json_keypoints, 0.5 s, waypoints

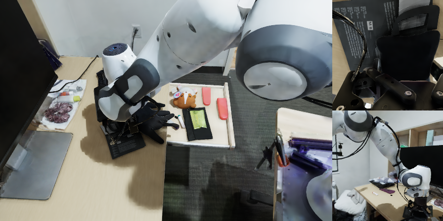R 647 -118 16, -1 0 -100, 57 -82 -1, 88. Camera 371 316 723, 19 -59 -78, -95 -31 0
{"arm": {"points": [648.6, -118.3, 135.9, 616.6, -74.0, 16.3, 678.1, -162.5, 15.6]}}

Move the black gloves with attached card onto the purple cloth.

{"arm": {"points": [648.4, -116.9, 135.6, 629.6, -91.6, 15.5, 665.9, -143.9, 15.7]}}
